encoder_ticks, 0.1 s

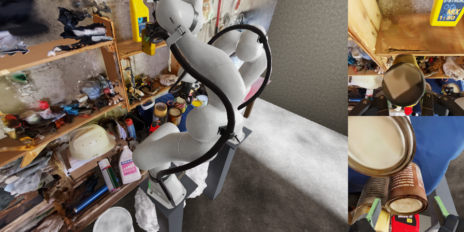R joints -7 -22 26 -167 54 144 48, 322 -169 135, 4 35 -94, -95 -26 -14, 86. L joints 10 -57 -32 -115 -6 108 -21, 319 60 683, 74 10 -67, 7 -99 -7, 39. Camera -425 614 976, 54 -52 -66, -69 -72 0
1964,1799,2349,146,2657,3688,2597,86,2162,1399,1683,735,1977,3282,1812,39

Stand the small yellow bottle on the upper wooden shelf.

1964,1799,2349,146,2657,3688,2597,86,2251,1569,1653,851,2012,3313,1830,20
